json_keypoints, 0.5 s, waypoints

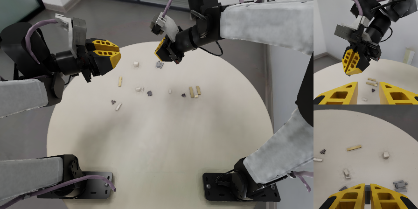R 377 0 170, 28 74 -61, 95 -30 8, 4. L 288 110 244, 34 -94 0, -94 -34 5, 21. Camera -45 -5 527, 53 2 -85, 1 -100 -1
{"right": {"points": [343.0, -88.8, 243.1, 365.4, 3.5, 168.8, 388.2, -3.7, 170.6]}, "left": {"points": [247.5, 223.5, 244.9, 268.5, 103.5, 245.5, 307.2, 117.4, 243.3]}}

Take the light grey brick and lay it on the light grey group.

{"right": {"points": [449.3, -23.1, 216.6, 469.5, 5.7, 101.4, 488.9, 3.6, 106.0]}, "left": {"points": [248.1, 224.3, 243.9, 269.0, 104.3, 244.4, 308.7, 118.6, 242.0]}}
